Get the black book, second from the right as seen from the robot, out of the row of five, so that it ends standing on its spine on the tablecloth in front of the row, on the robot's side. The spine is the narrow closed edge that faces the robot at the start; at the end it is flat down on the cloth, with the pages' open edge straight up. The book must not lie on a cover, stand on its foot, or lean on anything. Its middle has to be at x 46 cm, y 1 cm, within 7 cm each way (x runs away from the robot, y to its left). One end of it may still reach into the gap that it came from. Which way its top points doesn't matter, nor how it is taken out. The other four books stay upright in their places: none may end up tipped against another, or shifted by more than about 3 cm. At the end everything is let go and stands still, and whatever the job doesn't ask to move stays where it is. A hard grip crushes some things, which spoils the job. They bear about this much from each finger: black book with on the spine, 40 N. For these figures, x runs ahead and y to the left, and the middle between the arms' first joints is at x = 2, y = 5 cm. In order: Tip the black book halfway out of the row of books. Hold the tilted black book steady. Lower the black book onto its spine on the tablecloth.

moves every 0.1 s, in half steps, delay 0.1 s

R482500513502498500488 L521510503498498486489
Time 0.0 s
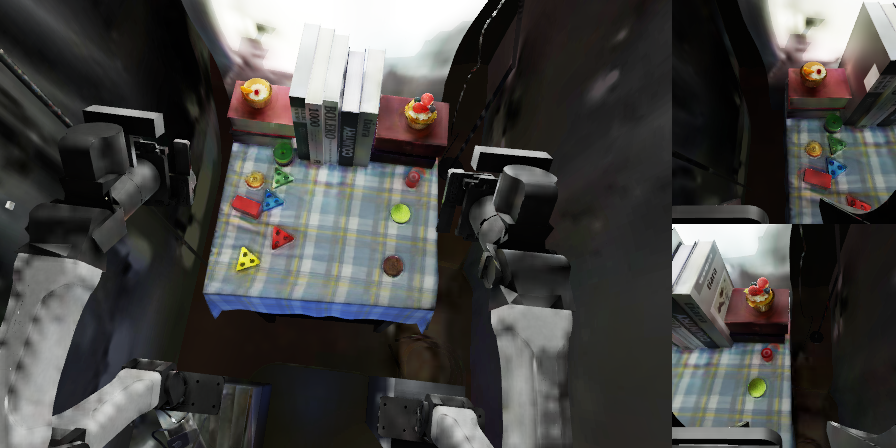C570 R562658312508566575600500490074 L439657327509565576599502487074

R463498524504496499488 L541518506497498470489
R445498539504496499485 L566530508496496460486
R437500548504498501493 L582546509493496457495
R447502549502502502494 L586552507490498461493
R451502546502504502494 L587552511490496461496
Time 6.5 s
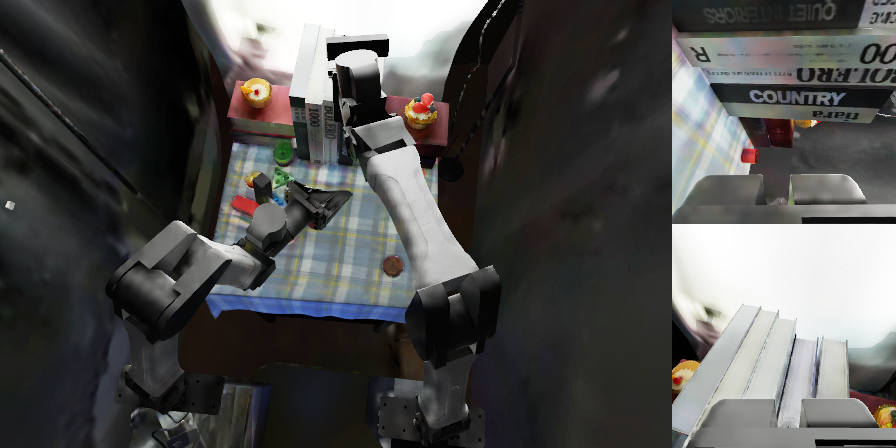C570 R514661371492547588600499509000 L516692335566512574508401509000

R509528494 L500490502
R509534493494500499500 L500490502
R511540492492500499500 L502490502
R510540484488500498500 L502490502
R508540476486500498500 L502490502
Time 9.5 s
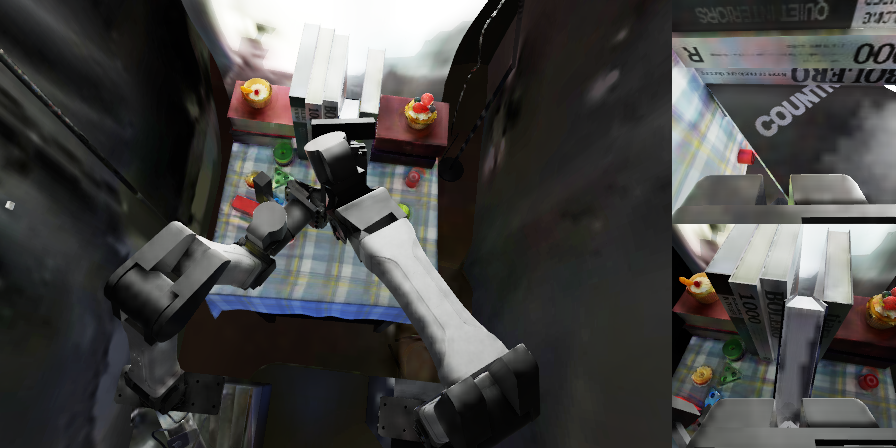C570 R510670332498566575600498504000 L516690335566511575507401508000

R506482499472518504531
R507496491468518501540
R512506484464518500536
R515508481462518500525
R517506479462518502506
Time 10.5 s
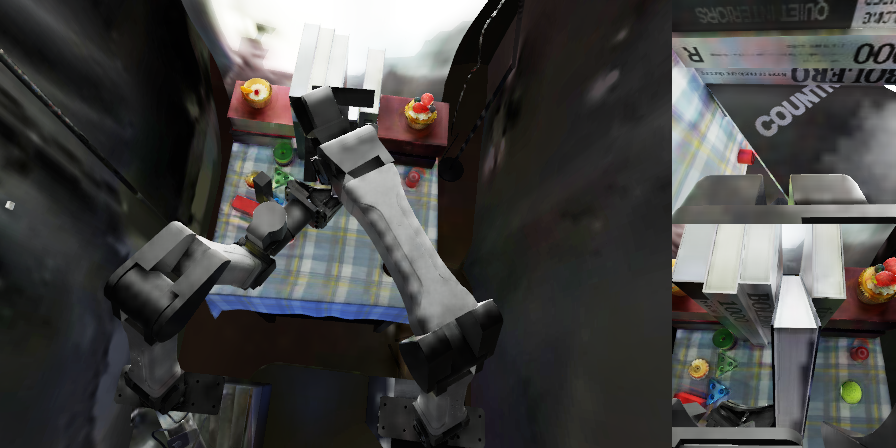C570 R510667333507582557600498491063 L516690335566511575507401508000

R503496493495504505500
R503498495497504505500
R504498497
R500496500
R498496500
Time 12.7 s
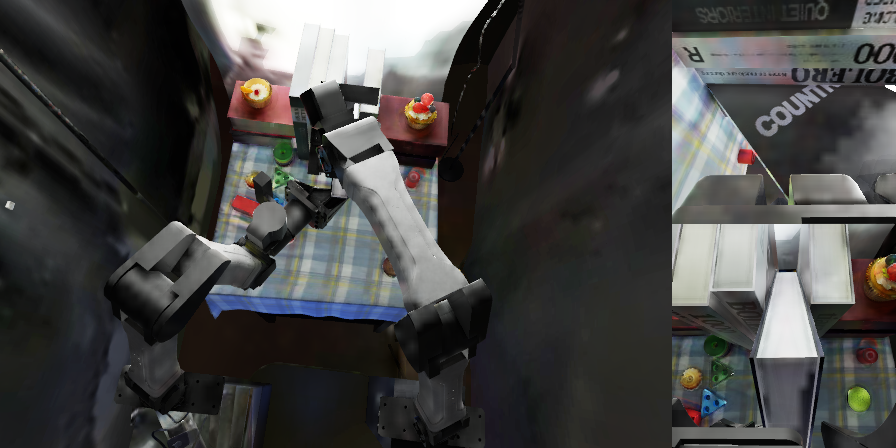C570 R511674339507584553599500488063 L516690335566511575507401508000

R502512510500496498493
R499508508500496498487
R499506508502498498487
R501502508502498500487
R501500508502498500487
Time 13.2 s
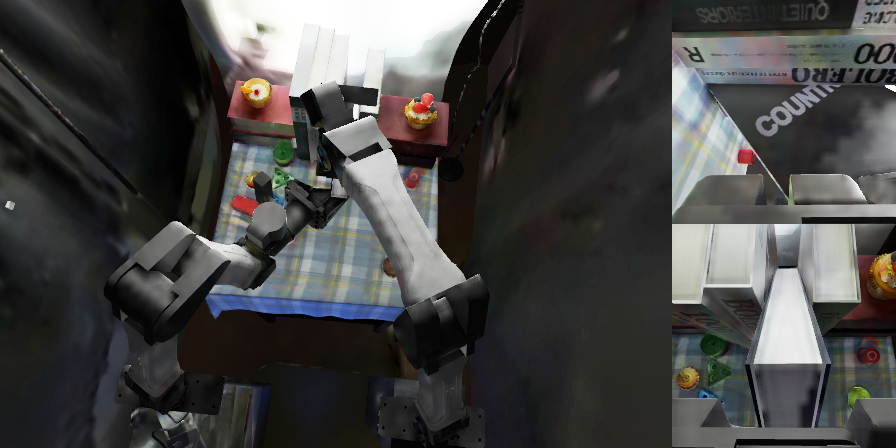C570 R511676339507585552599500488038 L516690335566511575507401508000

R501500508502498500487
R501500506502498500487
R501500506502500500493
R501500506502500500493
R501500506502500500493
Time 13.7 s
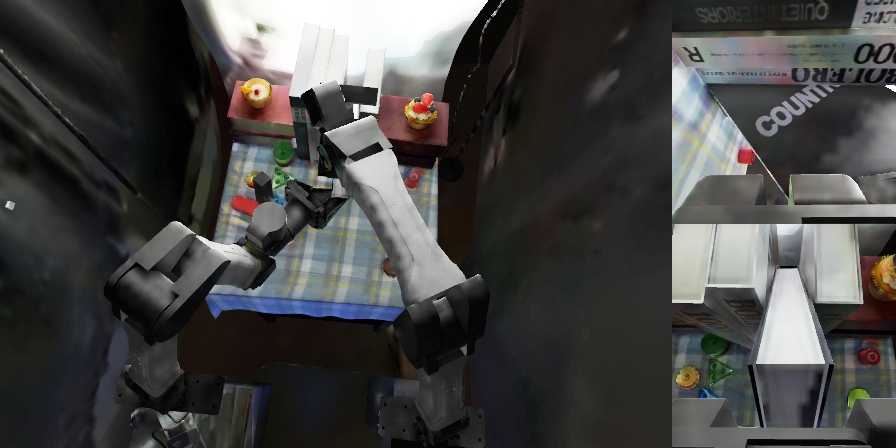C570 R511676339506585552599499489031 L516690335566511575507401508000

R501500506
R499500506
R499500504
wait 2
L475502496
L450504492
R498500500504500499490 L425502487
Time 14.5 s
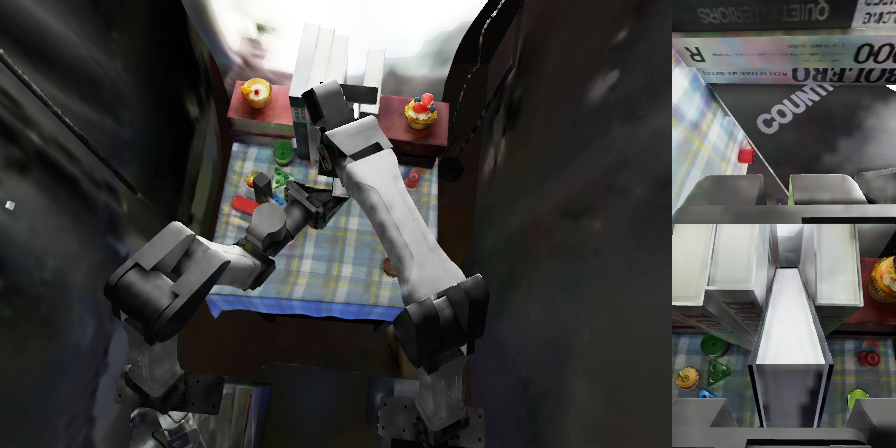C570 R511676340506585553599499489031 L515691334565512575508401509000

R497502496 L412486492
R497504494 L418468493509504494500
R497506482508500499490 L424458492511508494500
R497510470512500498490 L425458489509510494500
R498512462514500498490 L427462487508510497500
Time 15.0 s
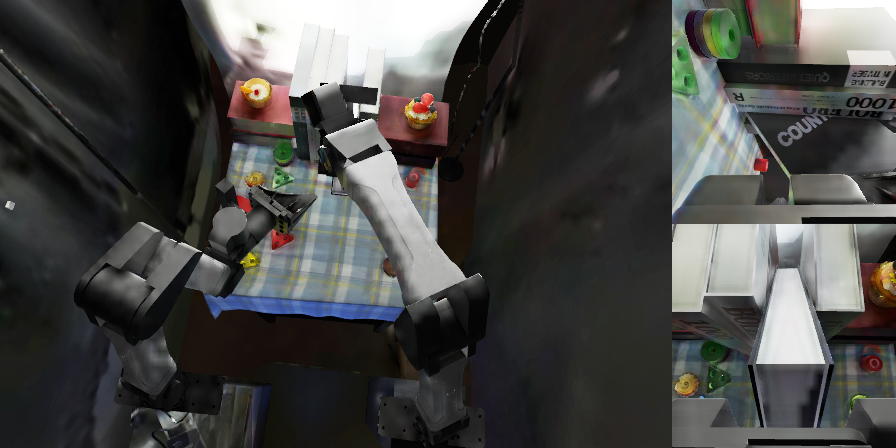C570 R511677341506582556599500489031 L496693334563514577507401512000

R495520452522500497490 L433464488508510497500
R493528442528498496490 L441468487506510499500
R492536436534500495490 L457474486504510499500
R492538436536500496490 L472480486502510500500
R494540438536500496490 L490492487500510502500
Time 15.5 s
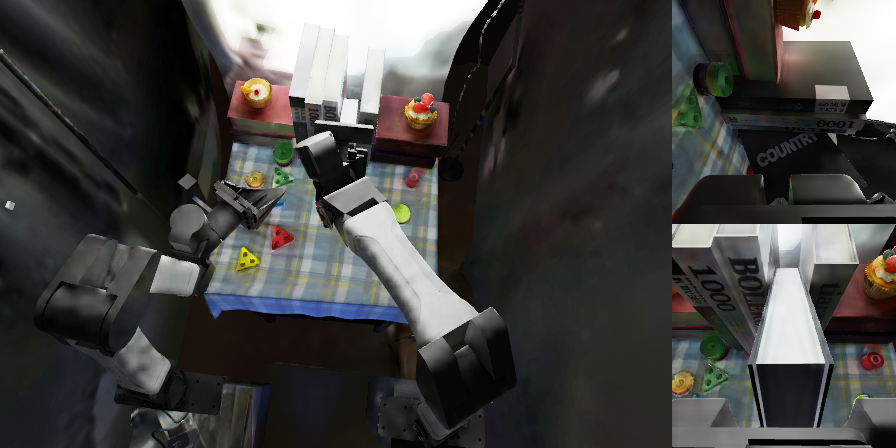C570 R510683333509570571599499489031 L482686334563509577505400508000

R495542442536498496490 L500502488496510503500
R496544446536498496490 L502506489496508503500
R496546448536498496490 L501506492496506503500
R496548452534498495490 L499504494
R499546456532498495490 L497504496
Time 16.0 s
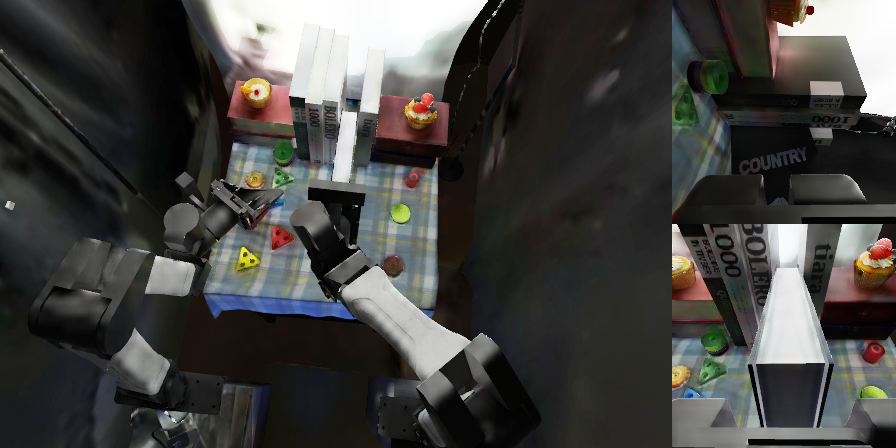C570 R509693324510549586599500488031 L481686333565509575505400507000

R500534464524498496490
R500530472518498497490
R501526478515498496490
R501526480514498496490
R501520482510498496490
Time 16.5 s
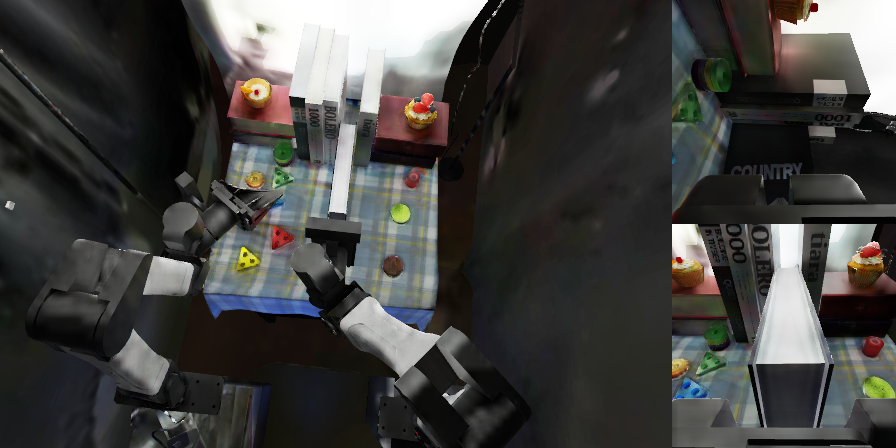C570 R508700319511535593599500489031 L481686332566510574506401508000

R501518482506498497490
R501516482506498497490
R501520482
R501518482
R501518482502498498490
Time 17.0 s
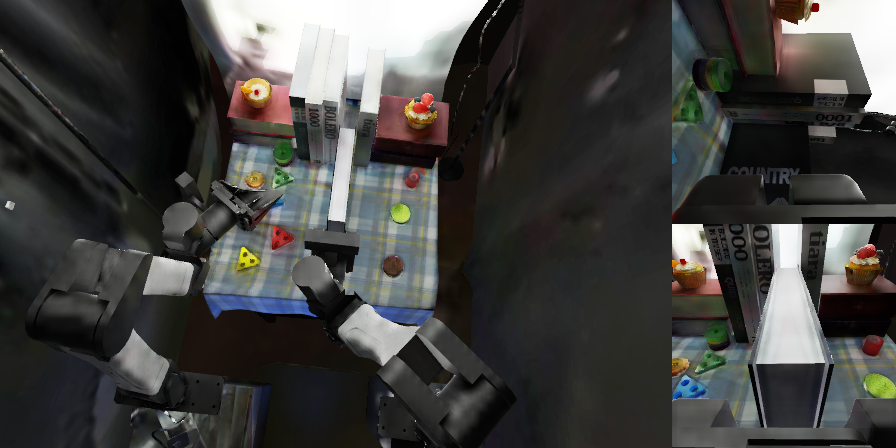C570 R508703318511530595599500488031 L481687332566510574506401508000

R503520479501498496490
R503518481
R503514481
R503512483497496496490
R503510483495496497490
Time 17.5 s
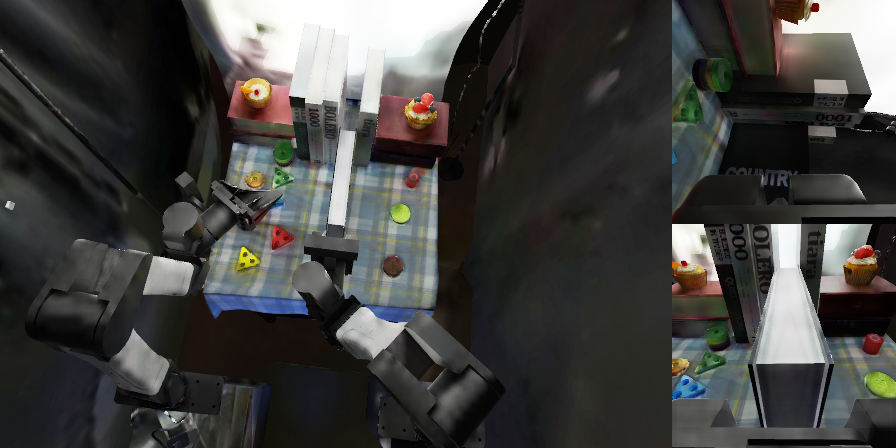C570 R508704318512527596599501488031 L481687332566510574506401508000

R503510483495496497490
R503510483495496495490
R504510485495496495490
R502508488495496495490
R502508489495498497490
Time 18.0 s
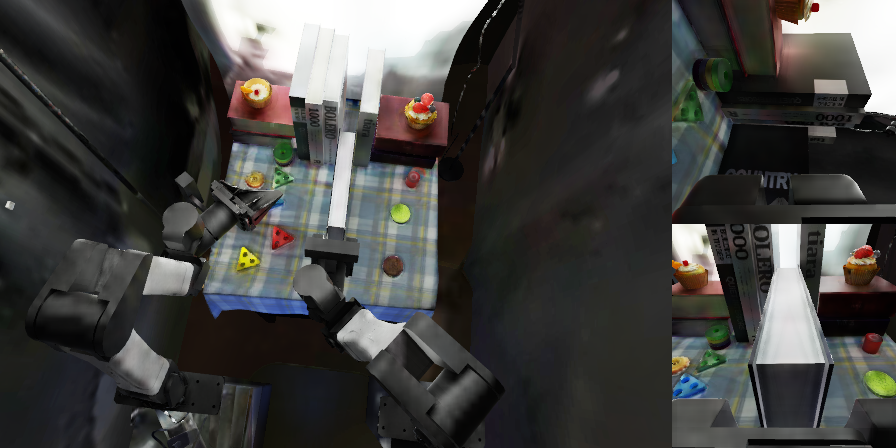C570 R508704317511526596599500488031 L481687332566510574506401508000

R503508491495498497490
R503508493495498497490
R501508496
R501508496
R501508496
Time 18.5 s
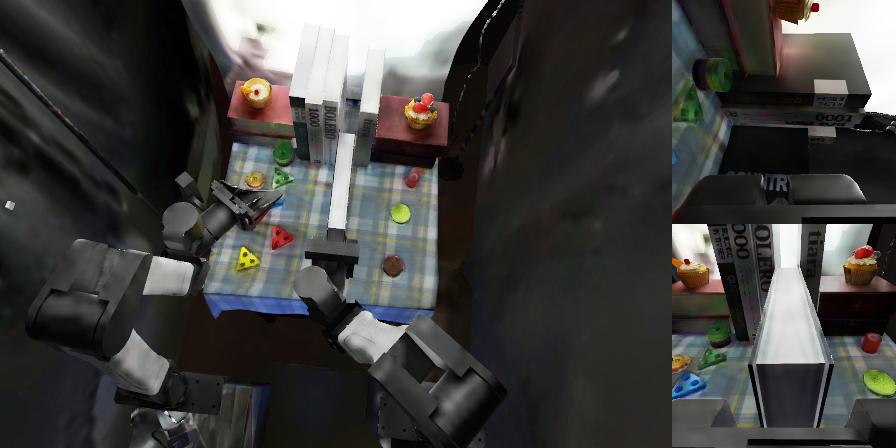C570 R508704316511527596599500489031 L481687332566510574506401508000

R502508498
R504508497
R504508497
R502508498
R504508497
R504508497
R504508497
R502506498498500498540
R502506498498500498540
R500500500500500500531
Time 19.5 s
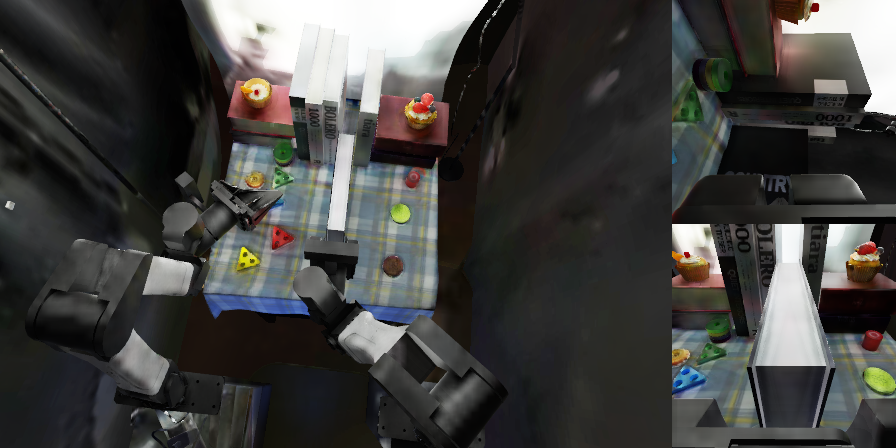C570 R509706315510530595599497490050 L481687332566510574506401508000

R492482511507502507510
R488474516512502510500
R488474516512502510500
R488474516512502510500
R490478514509502509500
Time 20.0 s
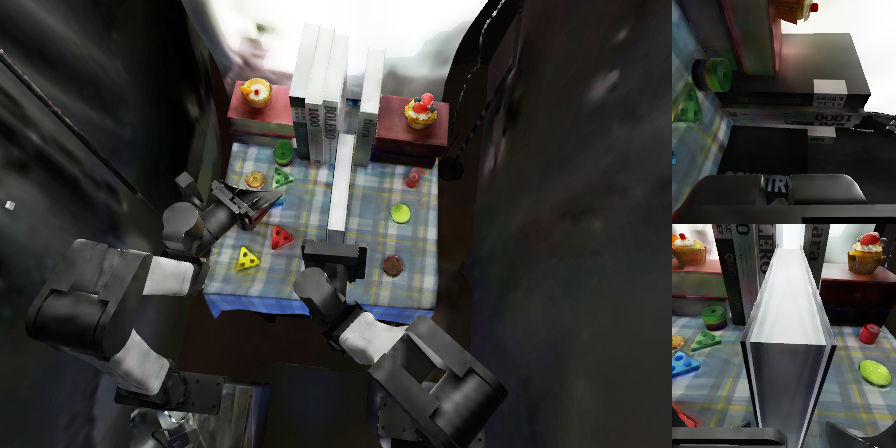C570 R509708314510532594599495491071 L481686332566510574506401508000

R491476493503502506500
R491472471499502504500
R492462451494504503500
R496452438490504502500
R506450436488506498500
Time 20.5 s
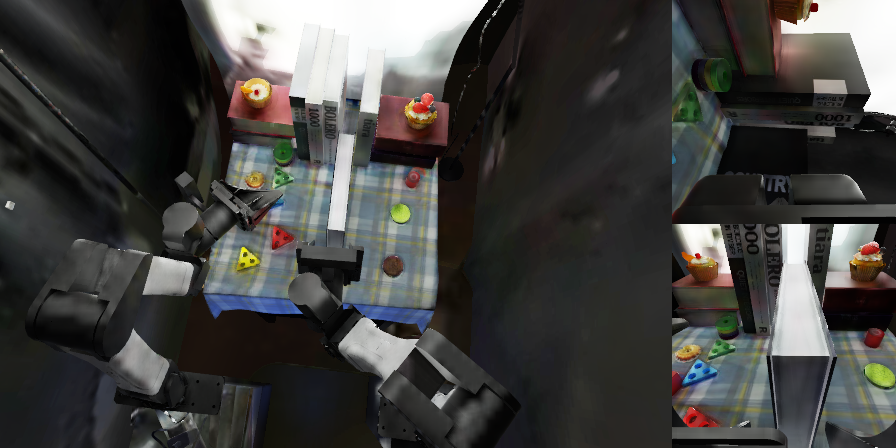C570 R506702311507530595600500492071 L481686332566510574506401508000

R515452441483508495500
R518450449483508493500
R523448454480508491500
R526454461480506489500
R528462469480506489500
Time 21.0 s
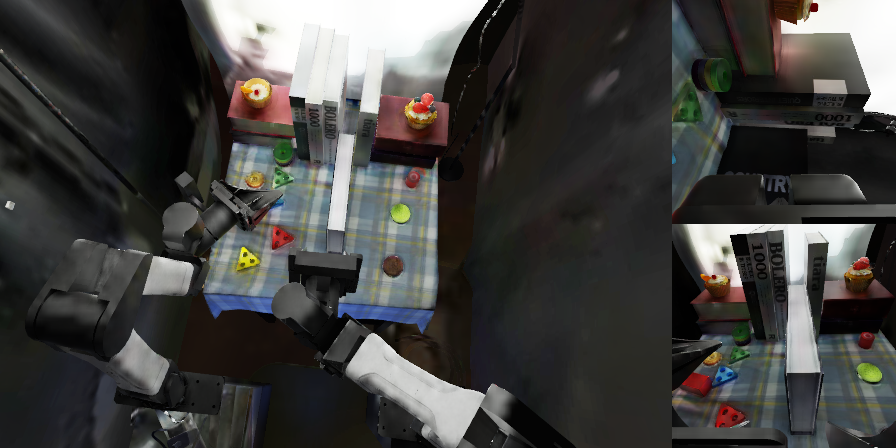C570 R503686303507535593599505491071 L481686332566510574506401508000

R528486475482504489500
R525504478486504488500
R522512482488502490500
R516508485493500493500
R511502490495500495500
